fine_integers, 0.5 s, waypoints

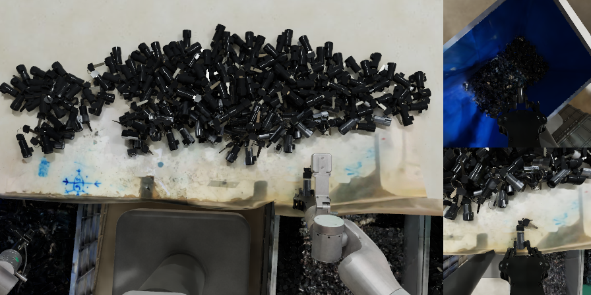R 289 -358 22, 34 0 -94, -1 -100 0, 28. L 148 416 -141, 26 16 -95, 74 -67 9, 23. Camera 299 -151 1292, 8 1 -100, 2 -100 -1
28852,-35773,2240,30945,-150,5405,2811,14847,41586,-14053,-27999,-12566,-4692,2322

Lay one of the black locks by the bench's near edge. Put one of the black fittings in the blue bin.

28852,-35773,2040,30931,-111,5401,0,14247,41577,-15653,-27991,-12529,-4669,0
